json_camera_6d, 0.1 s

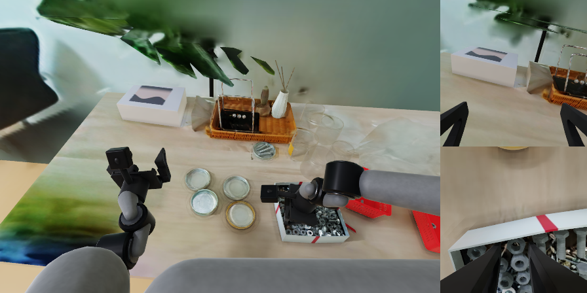R 192 201 612, -18 66 73, 19 -70 69, 26. L -194 20 572, 0 -72 70, 99 -9 -10, 89. Base. Camera 614, 1 -69 -72
{"right": {"position": [0.192, 0.201, 0.612], "rotation": [-0.964, -0.267, -0.002, 0.193, -0.701, 0.686], "gripper": 0.026}, "left": {"position": [-0.194, 0.020, 0.572], "rotation": [-0.137, -0.690, -0.711, 0.991, -0.092, -0.102], "gripper": 0.089}, "base": [0.000, 0.000, 0.000]}

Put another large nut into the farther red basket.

{"right": {"position": [0.190, 0.202, 0.613], "rotation": [-0.964, -0.267, -0.002, 0.193, -0.701, 0.686], "gripper": 0.026}, "left": {"position": [-0.194, 0.020, 0.572], "rotation": [-0.138, -0.689, -0.711, 0.990, -0.093, -0.102], "gripper": 0.089}, "base": [0.000, 0.000, 0.000]}
